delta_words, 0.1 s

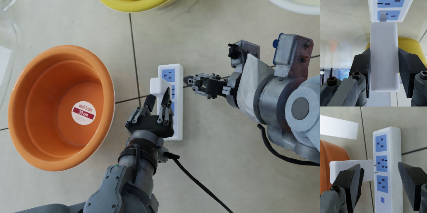R -161 602 165, -72 60 35, 64 77 0, 42. L -239 618 154, 3 57 82, -100 0 3, 26. Camera 716, -36 92 18, 93 37 0

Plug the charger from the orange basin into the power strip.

R right 0 close 1 L down 3 away 1 tipaway 0 close 26
